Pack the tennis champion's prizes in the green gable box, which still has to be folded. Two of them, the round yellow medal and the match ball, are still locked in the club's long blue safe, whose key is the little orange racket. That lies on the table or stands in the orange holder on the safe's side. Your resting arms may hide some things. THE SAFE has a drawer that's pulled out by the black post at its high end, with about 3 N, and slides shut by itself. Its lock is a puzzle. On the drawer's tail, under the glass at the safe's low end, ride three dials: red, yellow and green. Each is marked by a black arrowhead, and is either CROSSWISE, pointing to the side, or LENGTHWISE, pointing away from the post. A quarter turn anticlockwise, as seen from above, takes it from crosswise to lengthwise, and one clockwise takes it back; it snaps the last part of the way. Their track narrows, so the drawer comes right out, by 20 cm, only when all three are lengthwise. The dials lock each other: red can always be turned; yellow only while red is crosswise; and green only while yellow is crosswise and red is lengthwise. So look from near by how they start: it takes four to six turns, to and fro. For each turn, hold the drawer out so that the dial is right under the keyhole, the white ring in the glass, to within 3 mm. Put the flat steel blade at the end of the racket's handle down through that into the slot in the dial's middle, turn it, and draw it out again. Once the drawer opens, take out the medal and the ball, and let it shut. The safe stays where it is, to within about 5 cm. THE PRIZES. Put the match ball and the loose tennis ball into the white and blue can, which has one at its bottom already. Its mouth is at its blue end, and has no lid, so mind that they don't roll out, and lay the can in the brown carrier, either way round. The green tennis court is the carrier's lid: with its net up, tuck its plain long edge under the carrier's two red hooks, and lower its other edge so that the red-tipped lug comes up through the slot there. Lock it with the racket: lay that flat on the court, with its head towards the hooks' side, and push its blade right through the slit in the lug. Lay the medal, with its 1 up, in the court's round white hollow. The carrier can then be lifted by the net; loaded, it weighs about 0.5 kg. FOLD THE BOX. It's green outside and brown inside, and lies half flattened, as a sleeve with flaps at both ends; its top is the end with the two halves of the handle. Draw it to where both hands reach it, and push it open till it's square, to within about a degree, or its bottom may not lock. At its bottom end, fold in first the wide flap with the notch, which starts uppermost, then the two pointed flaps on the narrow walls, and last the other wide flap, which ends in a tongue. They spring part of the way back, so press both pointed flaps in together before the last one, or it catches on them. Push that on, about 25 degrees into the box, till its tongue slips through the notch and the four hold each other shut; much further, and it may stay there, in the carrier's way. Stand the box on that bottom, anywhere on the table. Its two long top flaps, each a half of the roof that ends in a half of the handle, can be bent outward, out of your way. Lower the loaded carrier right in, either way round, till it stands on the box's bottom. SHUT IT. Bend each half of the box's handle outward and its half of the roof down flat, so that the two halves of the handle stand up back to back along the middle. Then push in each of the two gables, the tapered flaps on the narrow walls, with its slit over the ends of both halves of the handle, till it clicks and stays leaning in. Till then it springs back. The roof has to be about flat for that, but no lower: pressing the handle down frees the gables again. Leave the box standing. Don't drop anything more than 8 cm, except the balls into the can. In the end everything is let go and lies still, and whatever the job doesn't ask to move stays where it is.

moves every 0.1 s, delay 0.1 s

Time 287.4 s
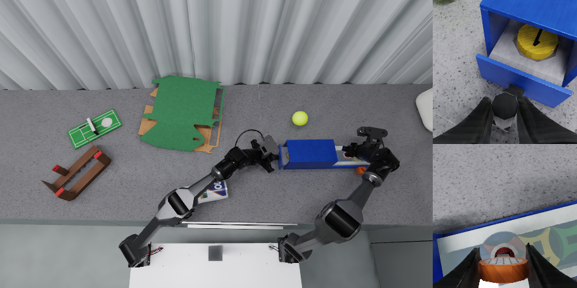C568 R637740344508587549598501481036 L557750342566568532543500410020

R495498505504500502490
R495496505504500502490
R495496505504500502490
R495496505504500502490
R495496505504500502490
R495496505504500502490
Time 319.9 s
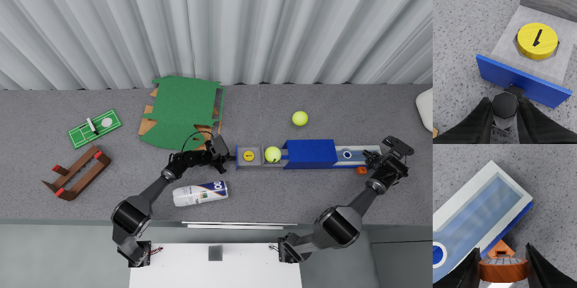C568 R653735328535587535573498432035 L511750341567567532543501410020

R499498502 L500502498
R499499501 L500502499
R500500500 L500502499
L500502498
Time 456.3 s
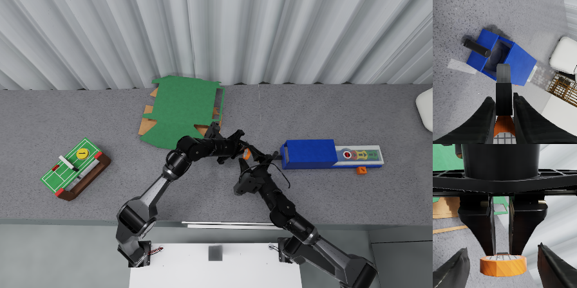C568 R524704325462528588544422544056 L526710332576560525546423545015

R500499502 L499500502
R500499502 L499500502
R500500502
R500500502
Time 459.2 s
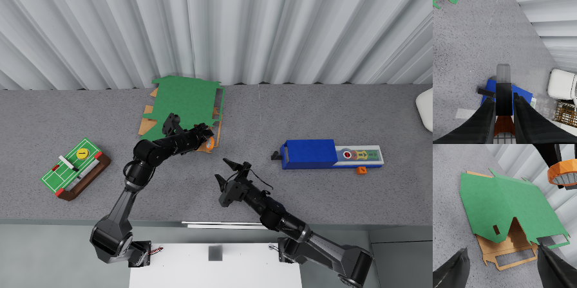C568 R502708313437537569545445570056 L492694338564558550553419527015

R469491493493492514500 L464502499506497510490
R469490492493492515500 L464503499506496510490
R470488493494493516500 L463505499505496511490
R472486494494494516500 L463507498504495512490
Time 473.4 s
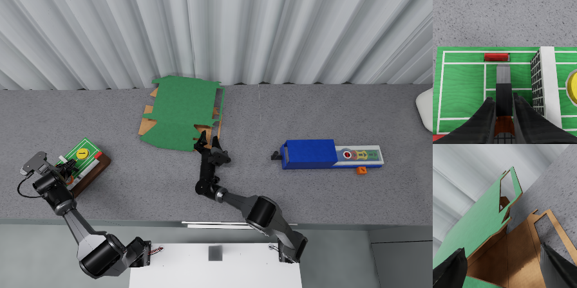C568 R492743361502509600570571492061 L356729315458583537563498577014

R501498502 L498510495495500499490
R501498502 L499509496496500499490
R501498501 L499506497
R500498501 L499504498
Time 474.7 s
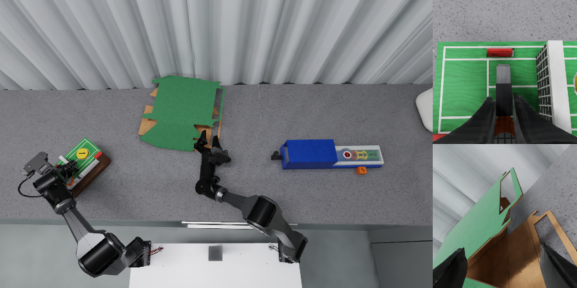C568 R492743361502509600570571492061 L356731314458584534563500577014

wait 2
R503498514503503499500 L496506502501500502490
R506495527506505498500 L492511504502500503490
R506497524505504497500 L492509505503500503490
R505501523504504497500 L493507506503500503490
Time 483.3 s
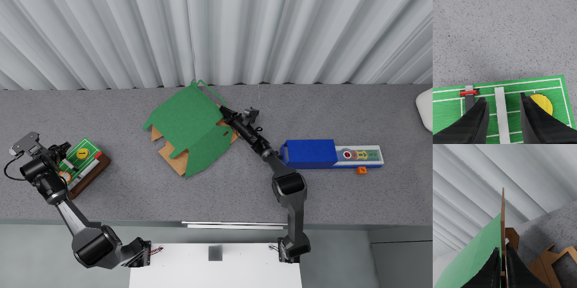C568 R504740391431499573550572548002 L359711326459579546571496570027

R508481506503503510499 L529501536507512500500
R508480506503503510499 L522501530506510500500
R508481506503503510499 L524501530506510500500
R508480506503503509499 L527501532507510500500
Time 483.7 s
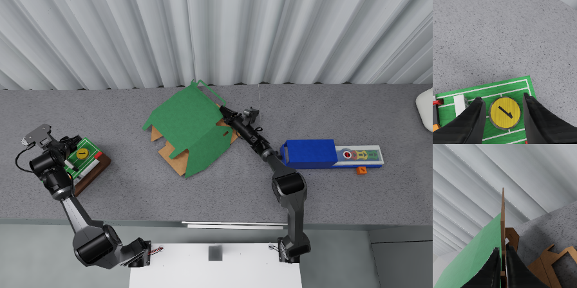C568 R504740391431499572550572548002 L366711335465577554579492561031

R508480506503503509499 L532500535508511500500
R508480506502504510499 L526500529507509500500
R508481506502504510499 L527500527507509499507
R508481506502504510499 L531499528508510499507
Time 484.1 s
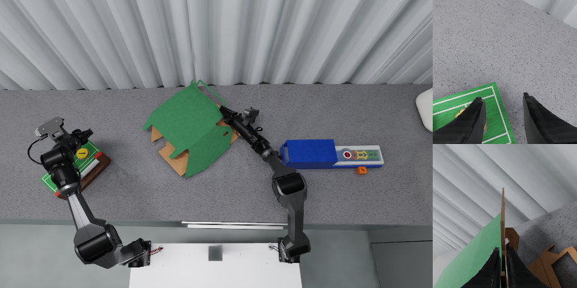C568 R504740391431499572550572549002 L374711344471573562585489552033

R508481506502504510499 L536498531509511499500
R508481506502504510499 L529498525508509499500
R508481506502504510499 L530497524508508499500
R508481506502504510499 L534497525508509499500
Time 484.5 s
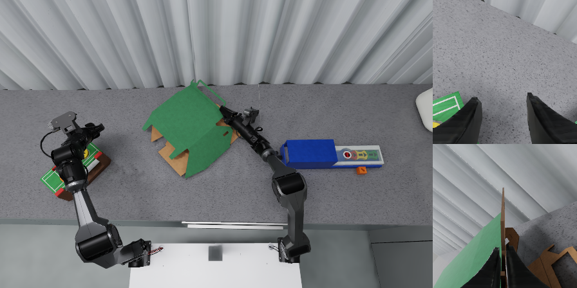C568 R504740391431499572550572549002 L384711352479569569589485542037

R507482506502503509499 L540496527509510499500
R507484505502503508499 L531496521508508498500
R505488504501502506499 L532496518508508498506
R505490504501502505499 L537495516509508498506
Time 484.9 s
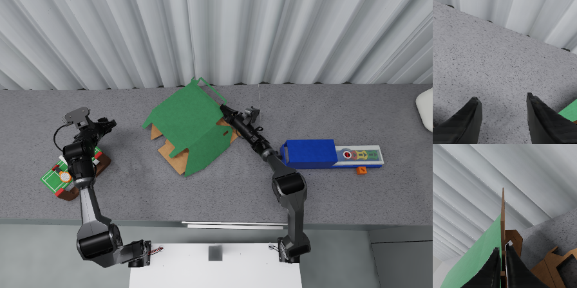C568 R505738392432496573548573549002 L394711358486566574593482533039

R505491503501502505499 L544494517509510497500
R505491503501502504499 L534493513508507497500
R505491504501502504499 L535491509509507497500
R505491504501502504499 L539491507509507497500
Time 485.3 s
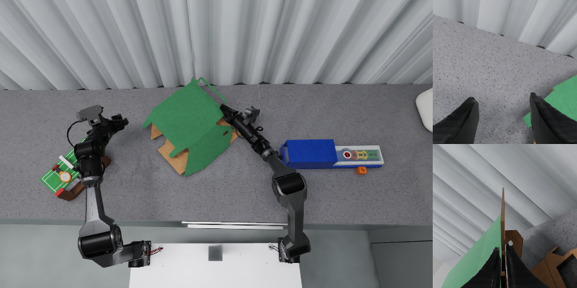C568 R505738392432495573547574549002 L405712363495562578595479523043

R505491503501502504499 L546490507510508496500
R505492503501502504499 L536488505509506497500
R505492503501502504499 L536487504510506496507
R505492503501502504499 L539488503510506495507
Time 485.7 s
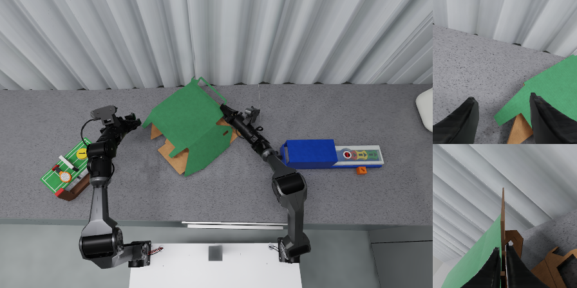C568 R505738392432495573547574549002 L417713365503559581596477514044

R505492503501502504499 L546489503511507495500
R505491503501502504499 L535488503509505495500
R504493503501502504499 L535488502509505495505
R503494502 L538488501510506495505
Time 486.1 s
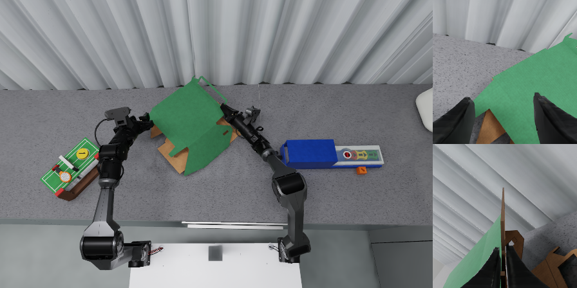C568 R506737392433494574546574548002 L429714365510555583596474505050

R502495502 L545489501511507495500
R501496501 L535488500509505495500
R501497501 L534488499509505495500
R501497501 L537489499510505495500
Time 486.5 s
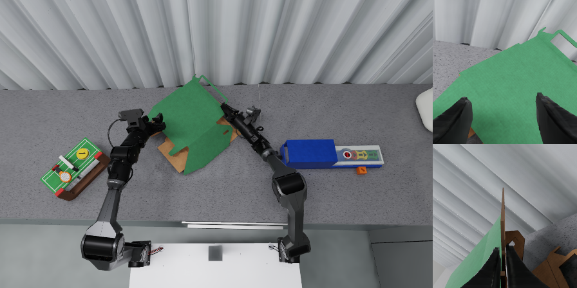C568 R506736393433493574546575548002 L441714366518550584596471496053

R501497501 L544490498511506495500
R501497501 L533489498509505496500
R501497501 L533489497509506496508
R501497501 L537491497510507495508
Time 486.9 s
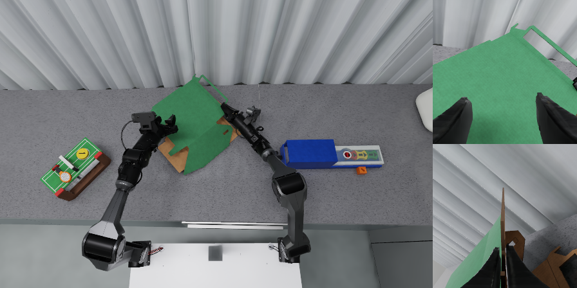C568 R506736393434493574545575548002 L453715365525545585594469488055

R500498501 L544493496510509494500
L535493497509507495500
L531495496508505496500
L531497495507504496500
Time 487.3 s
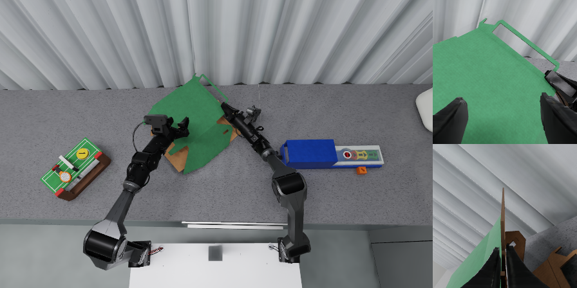C568 R506736393434492575545575548002 L465716364535540585592467477061

L535499493507505495500
L537500492507506495500
L537502491507505496506
L537503489506505496506
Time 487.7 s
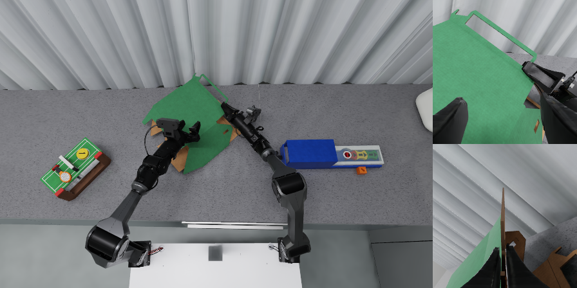C568 R506736393434492575545575548002 L477719361542536583589466470062

L536504488506504497505
L535504487506504498500
L536503488507501498506
L537501490508500498505
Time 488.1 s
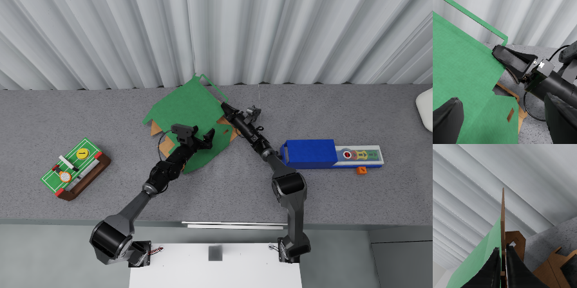C568 R506736393434492575545575548002 L490724357549534580586465462069

L528499493507498498500
L523504488505498500505
L522508482505498502505
L523513477504499503500
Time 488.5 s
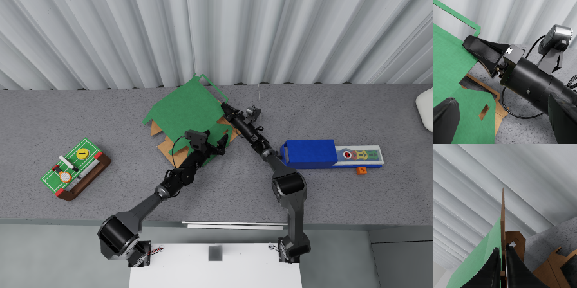C568 R506736393434492575545575548002 L501727353550530581585466460075

L515509484503499503500
L510512482503499504505
L508515477504498506505
L508521472504498508500
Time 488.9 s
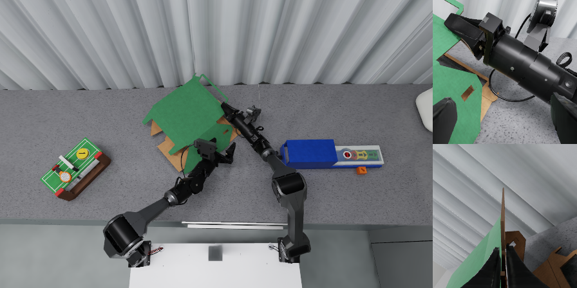C568 R506736393434492575545575548002 L507733347549532581587470460080

L507517476504499508500
R499502498500499498499 L502518476503498509505
R497504497500498496499 L498520474503497510505
R496506497500497495499 L496523472503496511500
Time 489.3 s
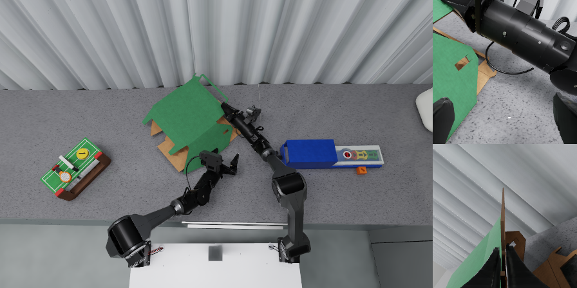C568 R506736393434492575545575548002 L510741338544535583590477462084

R496506496500497494499 L497520477503497510500
R497507497500498494499 L495516480503498510505
R498508497499498495499 L493512483503499509505
R499508498499499495499 L493510485504499509500
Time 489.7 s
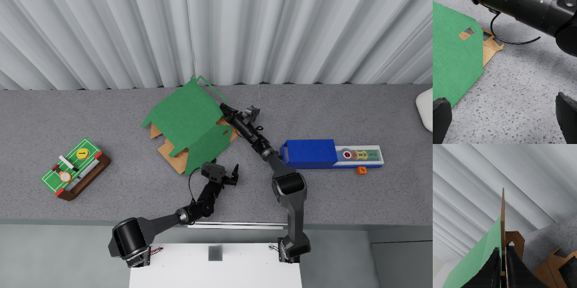C568 R505736392431493572546573551002 L509749331537540584593486466088

R499508498499499495499 L494508487504500508500
R500508499499499495499 L495506489504500507500
R500508499499499495499 L496504491503501506500
R500508499498500496499 L497503492503501506500
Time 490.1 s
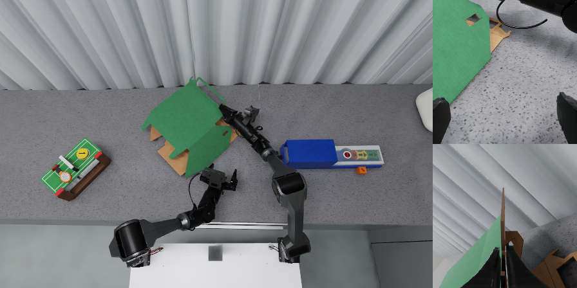C568 R504737391430495571547571552002 L507752327532542585594492468089

R501507500498500496499 L497503492503501505500
R501507500498500496499 L498503492504501505500
R501508500498500496499 L497504492504501506500
R501506500498500497499 L499502495504502505500
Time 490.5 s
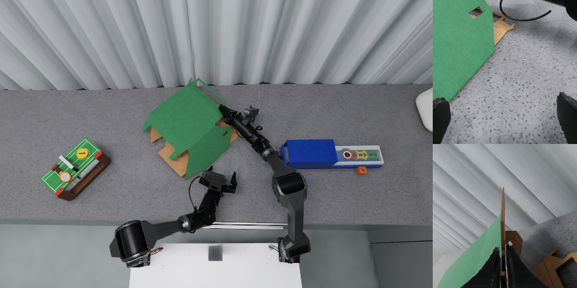C568 R503738391429496571548570552002 L506754324529543585595495470089

R502506500498501497499 L499500497504502504500
R502505500498501498499 L500498498504503503500
R502505501 L500497498503503503500
R502505501 L501497498503503502500
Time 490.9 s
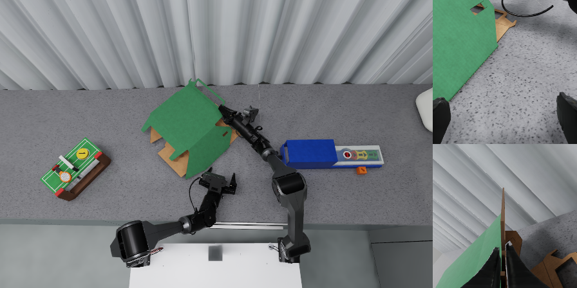C568 R503738391429496570548570553002 L505755324528544586595497470089

R502505500 L501497498504503502500
R502505500 L501496498504503502500
R502505500 L501496498503503502500
R502505500 L502496498504503502500
R502505501 L502496498504503502500
R502505500 L502496498504503502500
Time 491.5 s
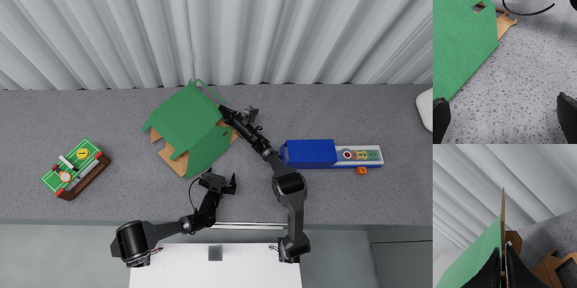C568 R503738391429497571549570552002 L505755324528544585595497470089

R501504500 L502496499504503502500
R501503500 L501496499504503502500
R501503499 L501496499504503502500
R501503499 L501496499504503502500
R501503499 L501496499504503502500
R501503499 L501496499504503502500
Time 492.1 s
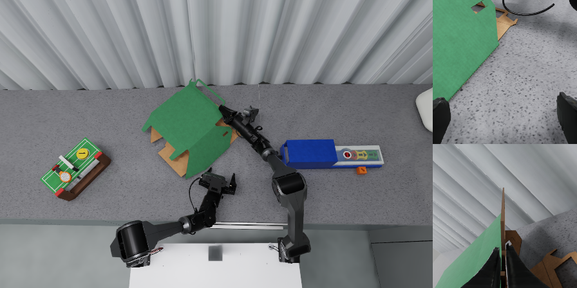C568 R504738391429497571549570552002 L505755324528544585595498470089

R501503500 L502496499503502501500
R501503500 L502496499
R501502500 L501496499
R501502499 L501497500
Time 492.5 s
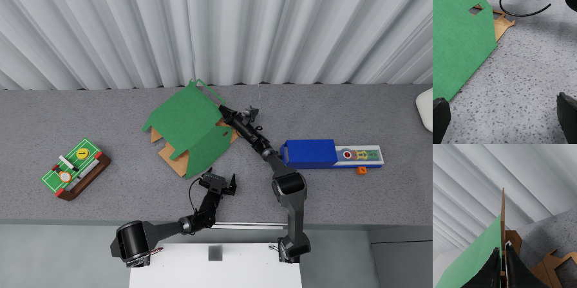C568 R504738391430497571549570552002 L505755323529543586595500468089

R501502500 L500497500
R501503500 L500497500
R501502500 L500497500
R501502500 L500497500
R501502500 L500497500
R501503500 L500497500
R501502500 L500498500
R501502500 L500498500
R501502500
R501502500
R501503500
R501503500 L501510505
R501502500 L501522510
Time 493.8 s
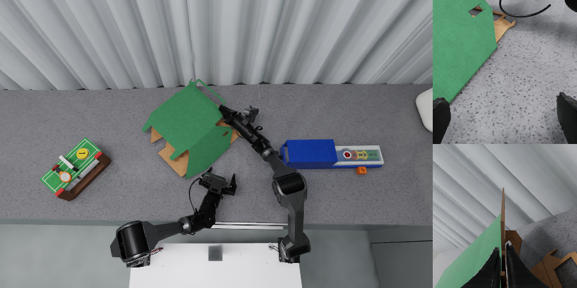C568 R504738391429498571550570552002 L505755324529542586595500468089

R501502500 L498525513
R500503500 L495524515
R504498496 L495515511
R508494493 L497509506
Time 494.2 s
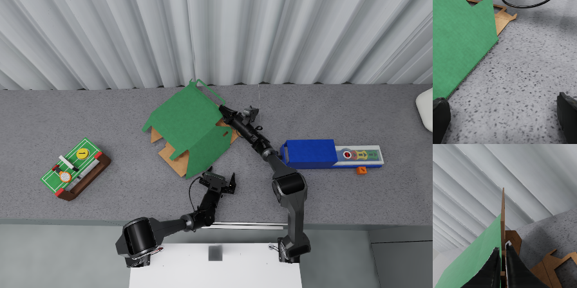C568 R504738391429498571550570552002 L505760327530541586594500467089

R511491490 L498506502
R512489489 L498506502
R512489488 L498506502
R513490487 L497506502
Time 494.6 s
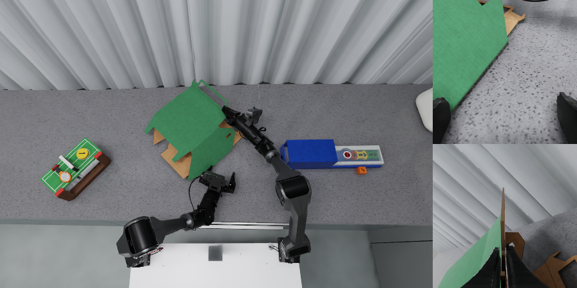C568 R507735388430499571551570551002 L505761327531541586594500466089

R513494486 L497506502
R513496486499500500499 L497506502
R514498486 L496506503
R514501486 L496505503
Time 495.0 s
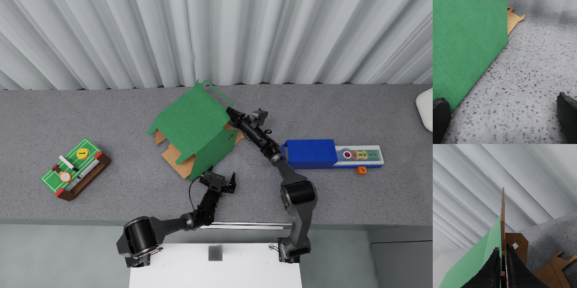C568 R512730383430498572551569551002 L506761327531541586594500466089

R513503487 L496506503
R511504488 L495506503
R509505490 L495506503
R505506494 L495506504499497501500
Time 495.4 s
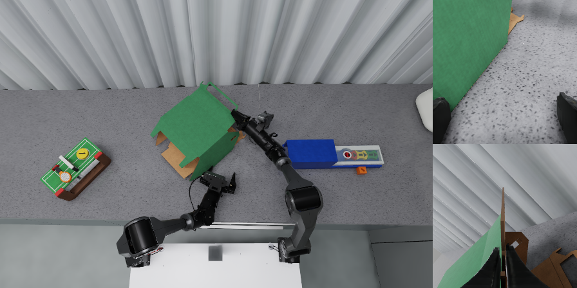C568 R516728379431498572551569551002 L506761327532541586594500465089

R504507495 L495506504499497501500
R504507495 L495505504499497501500
R504507494 L495506504499497501500
R505508493 L495505504499497501500
